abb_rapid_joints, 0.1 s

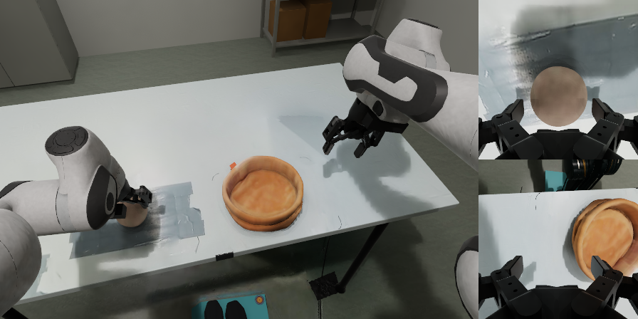R joints -4 29 -11 -81 20 102 121, 672 -335 181, -4 27 -96, 10 96 26, 85. L joints 14 28 -17 -104 10 145 138, 709 226 77, 25 -5 -97, 18 98 0, 85. Camera 198 46 756, 66 -15 -74, -23 -97 0
T_ROB_R: MoveAbsJ [-3.9,28.9,-11.1,-80.9,20.3,102.2,120.8], vmax, fine, tool0;
T_ROB_R: g_MoveTo 84.9;
T_ROB_L: MoveAbsJ [14.3,28.4,-17.3,-104.0,9.6,145.3,138.1], vmax, fine, tool0;
T_ROB_L: g_MoveTo 85.0;

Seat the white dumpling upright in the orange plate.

T_ROB_R: g_MoveTo 85.0;
T_ROB_L: MoveAbsJ [13.6,29.8,-16.6,-103.2,10.6,146.0,137.3], vmax, fine, tool0;
T_ROB_L: g_MoveTo 84.7;
